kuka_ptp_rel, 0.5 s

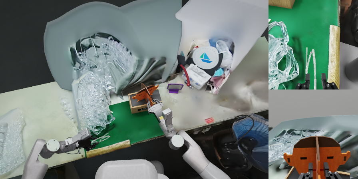R joints -4 41 -33 -114 32 -6 -17, 467 -121 187, 92 40 0, 40 -92 0, 22. L joints 28 58 -8 -119 -19 25 -56, 292 200 61, 23 -67 -71, -94 -35 2, 24. Camera 73 -12 1133, 44 -2 -90, -6 -100 -1

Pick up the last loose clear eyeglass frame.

R: GRIP(21.8)
L: PTP_REL {A1 -2.75, A2 -0.92, A3 3.98, A4 0.83, A5 1.24, A6 0.23, A7 1.21}
L: GRIP(24.3)
